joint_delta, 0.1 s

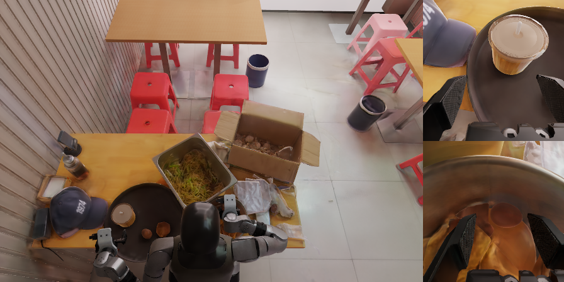R joints -24 -51 42 -52 103 24 -90, 211 -103 63, 61 2 -79, 3 -100 0, 58. L joints 32 18 75 -36 -14 55 -64, 97 370 96, 78 13 -61, 17 -98 1, 81. Camera -151 -12 1193, 54 -1 -84, 0 -100 2

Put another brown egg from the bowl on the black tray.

R503494505500496502500501 L500500500500500500500501
